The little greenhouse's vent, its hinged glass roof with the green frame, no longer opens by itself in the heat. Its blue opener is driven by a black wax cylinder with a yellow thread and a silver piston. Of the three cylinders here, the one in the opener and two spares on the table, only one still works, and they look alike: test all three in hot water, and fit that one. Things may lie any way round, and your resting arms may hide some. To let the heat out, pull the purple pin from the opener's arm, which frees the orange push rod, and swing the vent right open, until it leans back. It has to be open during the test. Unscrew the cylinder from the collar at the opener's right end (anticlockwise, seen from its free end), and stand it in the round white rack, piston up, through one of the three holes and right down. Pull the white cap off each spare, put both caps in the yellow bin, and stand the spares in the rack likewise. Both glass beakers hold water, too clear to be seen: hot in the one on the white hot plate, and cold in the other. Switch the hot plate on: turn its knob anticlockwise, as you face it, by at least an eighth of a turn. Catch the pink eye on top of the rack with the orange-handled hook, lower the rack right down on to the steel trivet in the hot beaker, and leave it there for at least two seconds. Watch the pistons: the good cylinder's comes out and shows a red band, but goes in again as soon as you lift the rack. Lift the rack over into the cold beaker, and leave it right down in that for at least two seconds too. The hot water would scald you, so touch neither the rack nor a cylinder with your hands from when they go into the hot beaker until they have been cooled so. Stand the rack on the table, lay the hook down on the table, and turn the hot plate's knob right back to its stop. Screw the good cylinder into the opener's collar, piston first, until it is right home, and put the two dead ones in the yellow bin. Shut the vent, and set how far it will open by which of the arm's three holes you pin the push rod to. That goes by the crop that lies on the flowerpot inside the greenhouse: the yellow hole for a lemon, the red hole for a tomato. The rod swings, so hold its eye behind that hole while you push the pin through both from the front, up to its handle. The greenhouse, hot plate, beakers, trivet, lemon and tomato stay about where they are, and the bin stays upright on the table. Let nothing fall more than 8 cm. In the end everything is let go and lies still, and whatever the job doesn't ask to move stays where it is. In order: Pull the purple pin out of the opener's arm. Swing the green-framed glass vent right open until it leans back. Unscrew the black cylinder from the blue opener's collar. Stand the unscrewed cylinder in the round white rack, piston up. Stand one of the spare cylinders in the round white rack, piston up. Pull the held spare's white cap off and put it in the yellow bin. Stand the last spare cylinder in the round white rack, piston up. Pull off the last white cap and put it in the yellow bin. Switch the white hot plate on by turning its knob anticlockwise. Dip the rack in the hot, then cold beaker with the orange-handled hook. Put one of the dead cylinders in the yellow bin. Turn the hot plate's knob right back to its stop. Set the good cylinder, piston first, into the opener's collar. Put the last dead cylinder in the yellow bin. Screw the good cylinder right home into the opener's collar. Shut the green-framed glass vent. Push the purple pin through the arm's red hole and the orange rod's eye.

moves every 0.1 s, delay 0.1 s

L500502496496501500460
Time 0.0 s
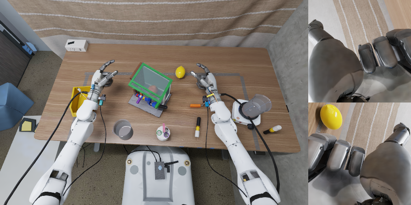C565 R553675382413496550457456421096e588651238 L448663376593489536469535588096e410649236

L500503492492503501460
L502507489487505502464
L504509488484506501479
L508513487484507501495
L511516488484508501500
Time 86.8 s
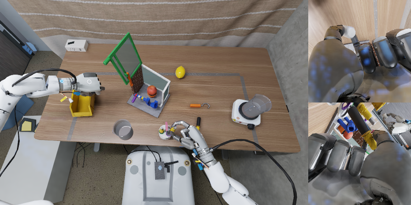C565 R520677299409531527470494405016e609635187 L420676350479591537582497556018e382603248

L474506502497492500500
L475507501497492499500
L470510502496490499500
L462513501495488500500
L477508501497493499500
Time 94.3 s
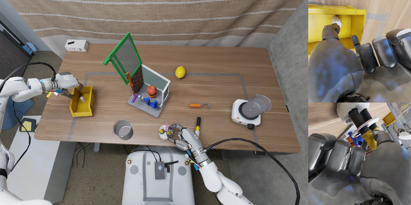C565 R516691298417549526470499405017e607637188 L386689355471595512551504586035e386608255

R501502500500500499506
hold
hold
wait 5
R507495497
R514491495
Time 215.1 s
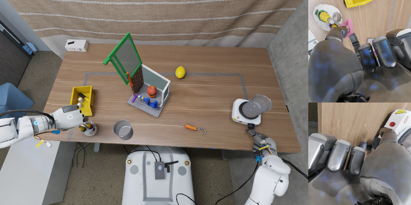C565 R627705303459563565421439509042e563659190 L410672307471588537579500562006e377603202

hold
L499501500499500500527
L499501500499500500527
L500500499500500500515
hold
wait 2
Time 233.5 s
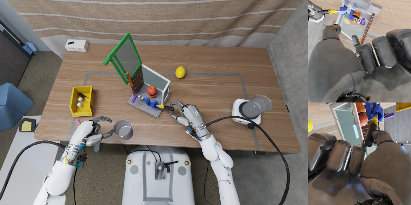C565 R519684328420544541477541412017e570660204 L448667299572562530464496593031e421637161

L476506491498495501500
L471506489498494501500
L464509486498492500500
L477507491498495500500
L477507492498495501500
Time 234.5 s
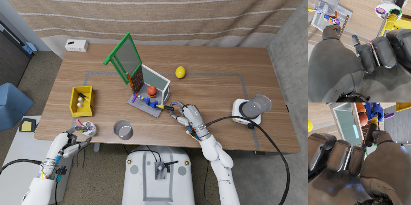C565 R519684328420544541477541412017e570660204 L422673291565564541447500585031e423631155

L464513495499491501500e500498499
L477509496499494500500
L481511502499495500500
L479513507499493501500
L477514509499493501500
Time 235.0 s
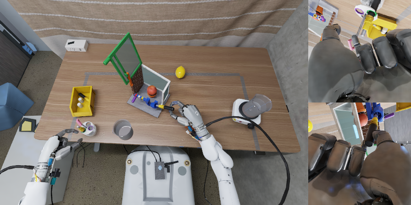C565 R519684328420544541477541412017e570660204 L409678291559565547437500578031e423631155

L483510507500494500500
L489507504500496500500
L493507505
L494508507500498500500
L495507508500497501500
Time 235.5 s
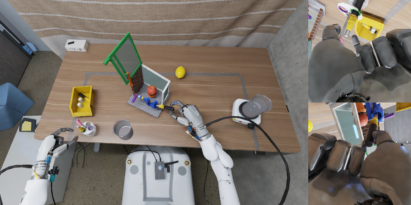C565 R519684328420544541477541412017e570660204 L401682294555566552431500573031e424635158

L497506507
L498505505500498500500
L497505505
L498505505499498500500
L498505505
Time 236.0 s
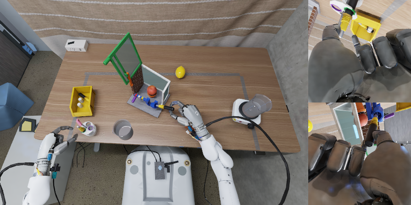C565 R519684328420544541477541412017e570660204 L399684297552566554429499570031e424637160

L500502503
hold
hold
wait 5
R497501498501501501500 L504504504500502500500
R495502497501501502500 L507509508500504500500
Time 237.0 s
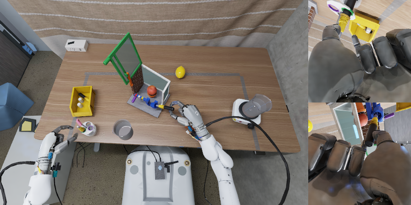C565 R519684328420544541477541412017e570661204 L399685298552567554428500570031e423638162

R493504499 L510510510500506500500
R493506501 L510510510500506499500
R492504503 L509510510501506499500
R493503504 L509511511501505500500
R496502503 L506506507500503500479
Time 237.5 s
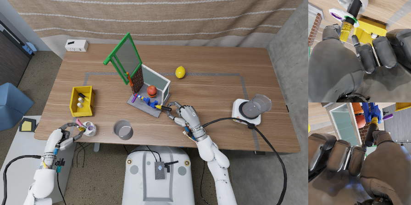C565 R516686328420542542476541412017e568661205 L403691302557566549435500576031e420641167

R499501502 L503501503500501500479
L500499500500500500495
L500499500500500500495
L500499500500500500495
L500492499500500499505
L500485499
L499483499502500498500
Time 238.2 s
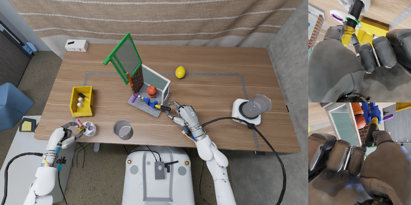C565 R515686329420542542476541412017e568661206 L404690303558566547436500577017e419641168

L498485498503500497500
L496487496505500494500
L494488495507500492500
L493490495507499492500
L494491496505499494500
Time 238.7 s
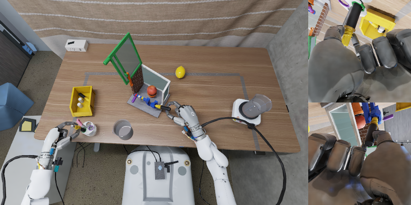C565 R515686329420542542476541412017e568661206 L403683302564556552437500577017e418641168

L496494498503500497500
L497494499
L498493499
L498491499
L498491499500500499500
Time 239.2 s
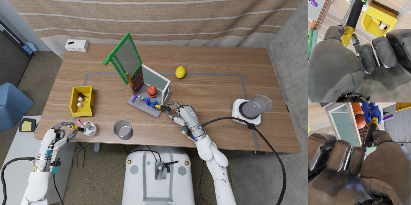C565 R515686329420542542476541412017e568661206 L402679301566551555437500577017e418641168

L498491499
L498494499
L499497499
L499498499
hold
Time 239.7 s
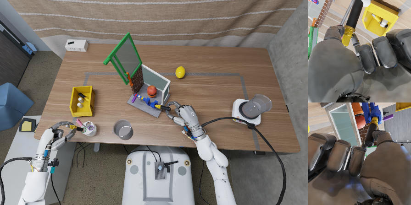C565 R515686329420542542476541412017e568661206 L401677301567551555437500577017e418640167

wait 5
R497501501 L494493509498498499500
R495503503500501500500 L489486518496497498500
R494503503 L493480528495498499500
R495502503 L499479533494498499500
R495501502 L503478535494498499500
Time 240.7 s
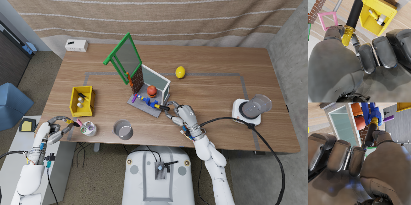C565 R513687330420542543475541412017e567661206 L398673308566553553433508574017e415639169

R495502502 L511481534494500500500
R495502502 L517484534494501500500
R496502503 L521487534494501500500
R497501502 L515490522497501500500
R497501501 L519492521496502501500
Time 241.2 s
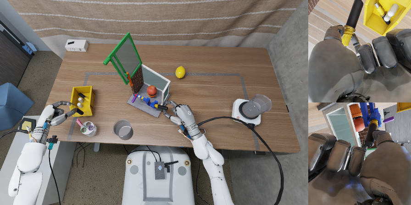C565 R511688331420542543475541412017e566661208 L403666324566559548432518572017e408641178

R497501501 L522497524492502502500
R497502502 L529492530492503502500
R498501501 L520492520496503501500
R497501501 L521494519495503502500
R497502501 L524500522490503503500
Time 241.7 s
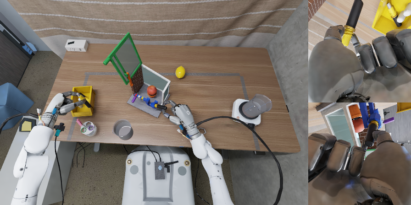C565 R510689332420542543475541412017e565662209 L412665334565565538434525571017e401641191

R496502502 L529496526490505504500
R497502501 L525496525488506505500
R497501501 L522500524485507506500
R497501501 L512501522485508508500
R497502501 L503501519485507509500
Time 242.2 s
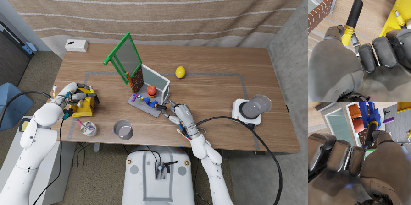C565 R510689332420542543475542413016e565662209 L423667343563577515438537569017e390634214

R498502501 L491503514485506510500
R498501501 L485503511485507511500
R498501501 L475505508485506511500
R498502500 L470505507486506512500
R498502500 L465506505486506513500
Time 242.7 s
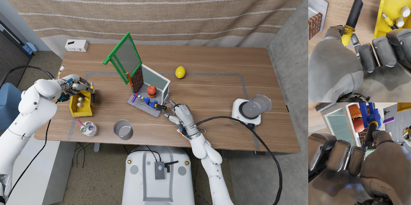C565 R510689332420541543475542413016e565662209 L418670347549586485439546565017e383617237

R498502501 L464507503487506513500
R498502501 L464511500488506514500
R498502500 L466515498489506514500
R498502500 L480511499493504509500
R498502501 L486515499495503507500
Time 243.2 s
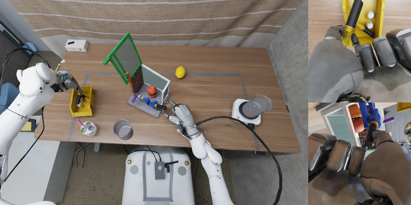C565 R510689332420541543475542413016e565662209 L401675347525589462435544562017e383609248

R498501501 L486518499496504509500
R498502500 L487520497496504508500
R498502500 L492515498496503506500
R498502500 L494513499498502505500
R498502500 L497511500499502504500e501498504
